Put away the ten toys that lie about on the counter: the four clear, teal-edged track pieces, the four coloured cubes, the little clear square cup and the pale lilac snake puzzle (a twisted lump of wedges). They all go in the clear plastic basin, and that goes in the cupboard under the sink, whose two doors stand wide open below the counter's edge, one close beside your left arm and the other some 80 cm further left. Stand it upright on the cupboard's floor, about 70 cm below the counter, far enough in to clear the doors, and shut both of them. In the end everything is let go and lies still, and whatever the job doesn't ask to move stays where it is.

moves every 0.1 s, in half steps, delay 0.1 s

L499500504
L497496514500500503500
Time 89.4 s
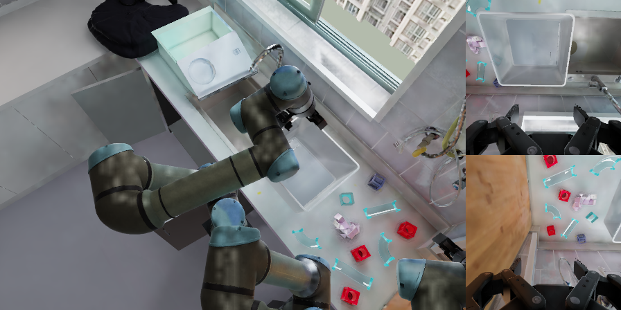C565 R644702274539587529439501580088 L562703382539587530438500579088

L496492533500500508500
L494488552500500511500
L487488574497500514500
L477488592496500516500
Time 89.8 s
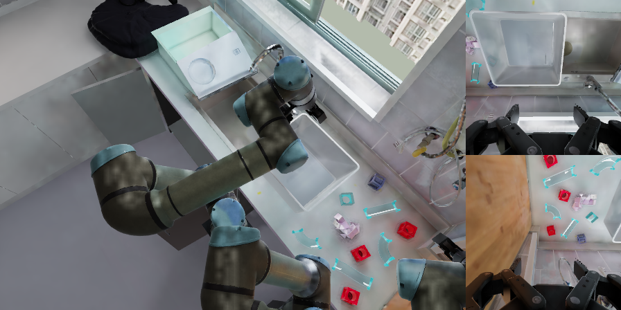C565 R644702274539587529439501580088 L561702389534589530438497579088

L469490612495500520500
L456496631493500518500
L441502649490500519500
L419512664487500516500
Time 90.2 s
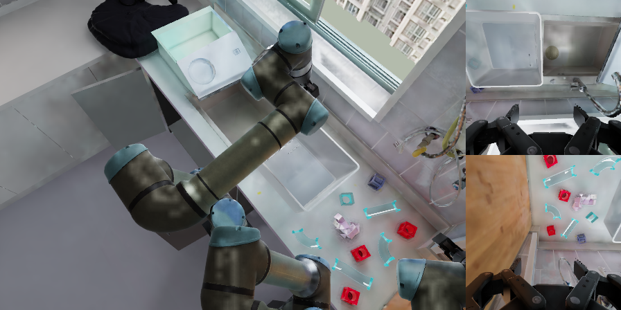C565 R644702274539587529439501580088 L555701410524593527439493579088

L393522675486500514500
L364534683483500512500
L334548685482498507500
L304562678482498502500
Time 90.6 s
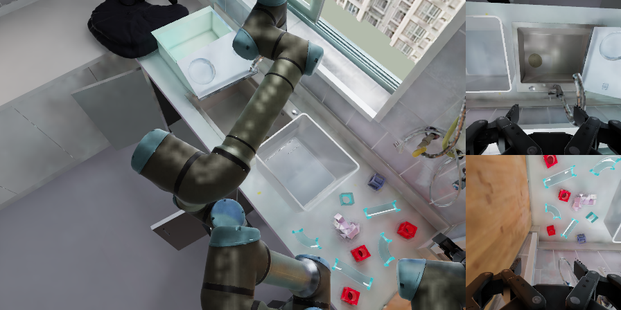C565 R644702274539587529439501580088 L534705442516597518439495579088

L274576665483498497500
L247586645484500493500
L226596618484498490500
L321564566490500493500
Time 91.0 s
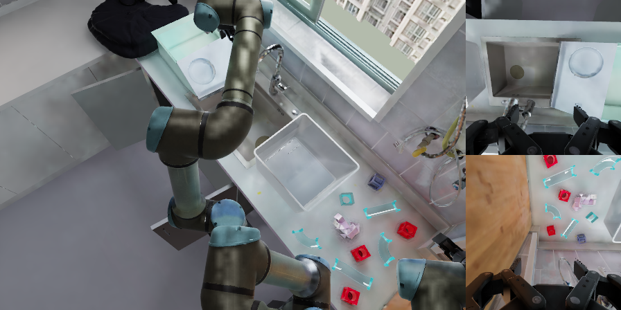C565 R644702274539587529439501580088 L492719471517598507438505578088

L314568548493498490500
L290580532496498487500
L309572526496496490500
L320572506498498490500
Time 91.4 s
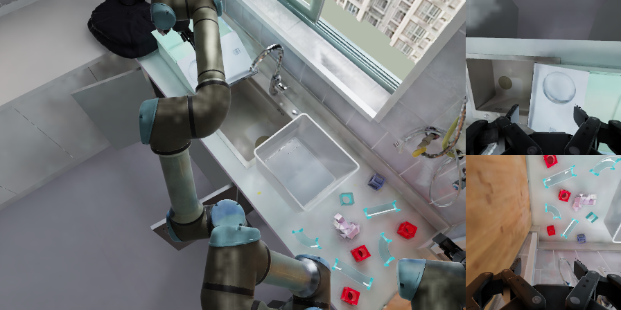C565 R644702274539587529439501580088 L454733480524597503438513577088

L308580491500498489500
L242606478501496484500
L277598462501496484500
L308586453501496487500
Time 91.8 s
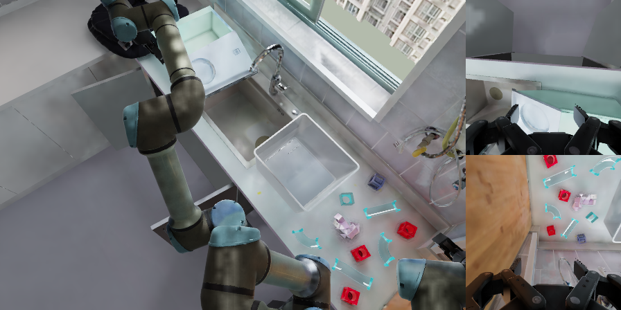C565 R644702274539587529439501580088 L417748478531595503437518576088

L345572452503496489500
L388556460503496494500
L433534474
L472516489
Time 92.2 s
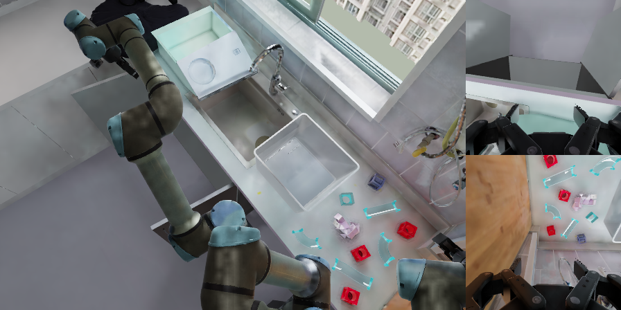C565 R644702274539587529439501580088 L391761470537593506437521575088

L493504499
hold
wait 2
R507508507500498500500
R524534527497492503500
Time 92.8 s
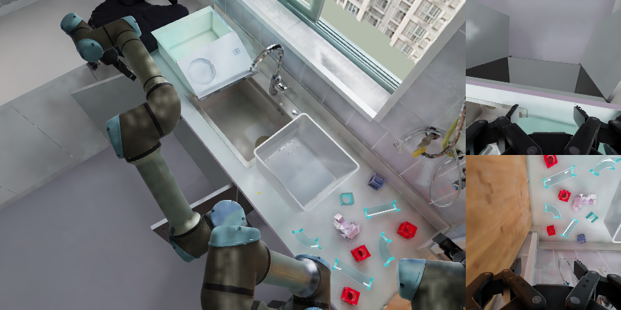C565 R644703274539587529439501580088 L389762469537593506436520574088

R545570557497486506500
R555606590494480509500
R547630615494476509500
R530644633492474509500
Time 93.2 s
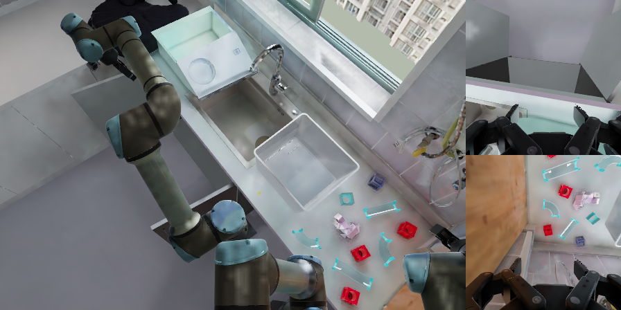C565 R652716285534589530432501574088 L389762469537593506436520574088

R509642631493476507500
R492620612494482506500
R487582574497488503500
R492538534
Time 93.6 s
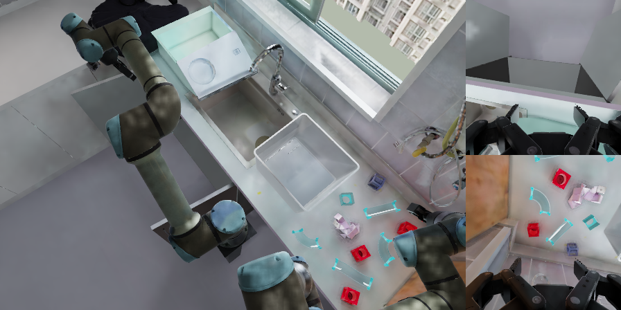C565 R653741308525592531422500563088 L389762469537593506436520574088

R499510507
hold
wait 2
R504510513
R513534544500498500500
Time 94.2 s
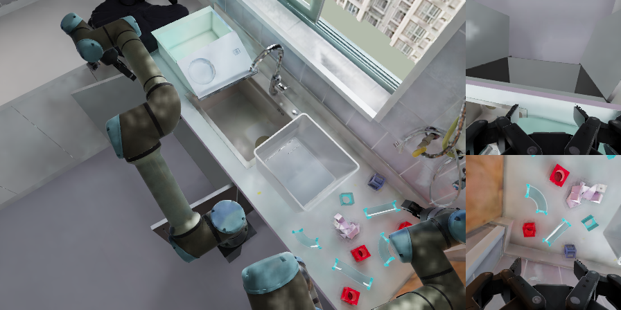C565 R653743309525592531422500562088 L389762469537593506436520574088

R524572590500496500500
R524608630500492500500
R510634655500492500500
R489650663500492500500
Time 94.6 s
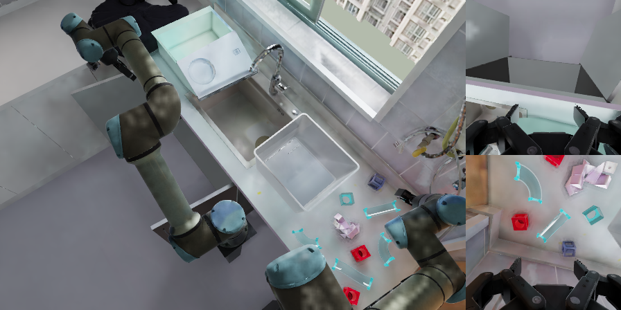C565 R657757326524592532420501560088 L389762469537593506436520574088

R468650653501492501500
R461630624503494500500
R467588580
R485540536
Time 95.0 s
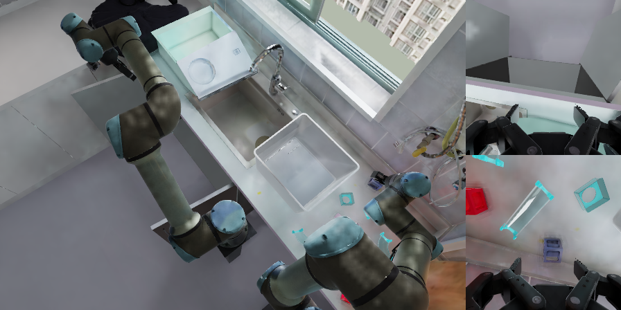C565 R652782352523591534417500556088 L389762469537593506436520574088

R494510509
hold
hold
hold
R503510506500500500484
